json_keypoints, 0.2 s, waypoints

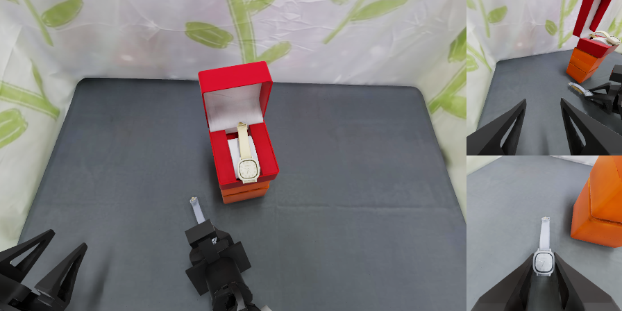R 427 31 34, 68 32 -66, 42 -91 0, 34. L 412 233 169, 85 -35 -40, -38 -93 0, 57. Base. Camera 389 -18 552, 38 -2 -92, -3 -100 1
{"right": {"points": [345.8, -7.3, 114.0, 415.4, 55.4, 34.3, 438.4, 6.2, 34.2]}, "left": {"points": [310.6, 275.2, 217.0, 397.7, 197.7, 169.0, 427.0, 269.2, 168.8]}, "base": [0.0, 0.0, 0.000]}

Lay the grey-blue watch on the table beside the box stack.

{"right": {"points": [375.5, 26.5, 114.8, 449.3, 81.3, 34.3, 466.6, 38.2, 34.2]}, "left": {"points": [309.7, 274.4, 216.9, 397.3, 196.7, 169.5, 426.4, 269.7, 169.0]}, "base": [0.0, 0.0, 0.002]}
